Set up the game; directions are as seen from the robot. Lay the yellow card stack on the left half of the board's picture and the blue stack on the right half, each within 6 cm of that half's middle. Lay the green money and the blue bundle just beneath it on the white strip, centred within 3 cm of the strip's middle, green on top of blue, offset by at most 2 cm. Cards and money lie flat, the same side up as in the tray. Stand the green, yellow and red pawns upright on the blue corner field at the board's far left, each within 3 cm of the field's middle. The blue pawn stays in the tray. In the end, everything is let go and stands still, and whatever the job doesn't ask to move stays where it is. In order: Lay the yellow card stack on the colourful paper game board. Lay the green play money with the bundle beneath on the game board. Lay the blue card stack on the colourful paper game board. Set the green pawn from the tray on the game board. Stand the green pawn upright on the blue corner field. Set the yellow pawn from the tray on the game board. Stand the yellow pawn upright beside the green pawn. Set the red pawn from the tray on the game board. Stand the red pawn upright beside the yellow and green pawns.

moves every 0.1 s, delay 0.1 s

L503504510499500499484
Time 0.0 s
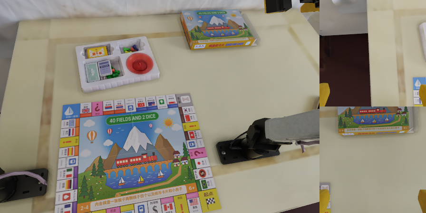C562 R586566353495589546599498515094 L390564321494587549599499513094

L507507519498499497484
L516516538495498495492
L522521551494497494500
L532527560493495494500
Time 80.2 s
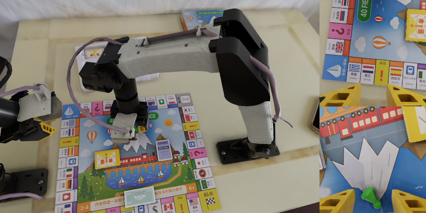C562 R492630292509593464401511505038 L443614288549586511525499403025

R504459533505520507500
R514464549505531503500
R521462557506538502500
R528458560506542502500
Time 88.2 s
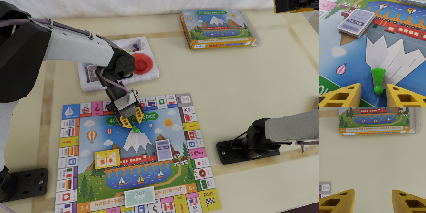C562 R585566352495589546599498515038 L494636298549554432418503443025

L499503493496498503500
L500503493496498503500
L500502494496498502500
L501500496496498502500
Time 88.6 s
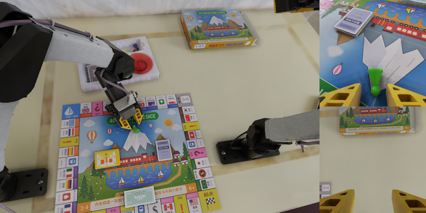C562 R585566352495589546599498515038 L493637297549553431418502443025

L501500498497498502500
hold
hold
hold
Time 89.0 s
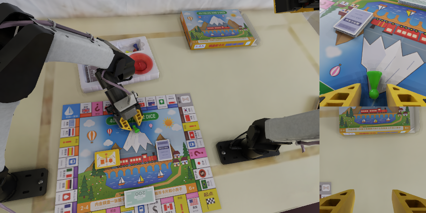C562 R585566352495589546599498515038 L494637296549553430419499442025

hold
hold
L500500500500500499495
L500500500500500499495
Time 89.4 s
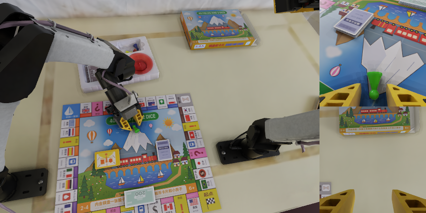C562 R585566352495589546599498515038 L494637296549552430419499442024

L500500500500500500492
L500500500501500500492
L500500500501500500492
L500499500500500500494
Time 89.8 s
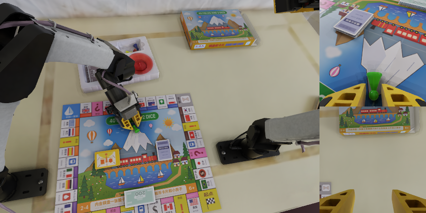C562 R585566352495589546599498515038 L494637296550552430419499441014

L499499500500500500495
L499499500501500500495
L499499500501500500495
L500499500501500500495
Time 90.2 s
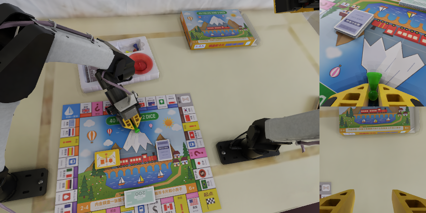C562 R585566352495589546599498515038 L494637296550551430419499441008

L500500501501501501495
L501490503504501498506
L503481505506501496500
L504475506508501495500
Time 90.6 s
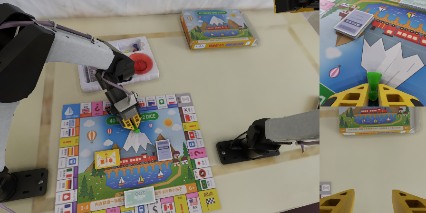C562 R585566352495589546599498515038 L494637295550551430419499441008

L505469507509501494500
L504475506507500495500
L503483504505500497500
L502490502503500498500
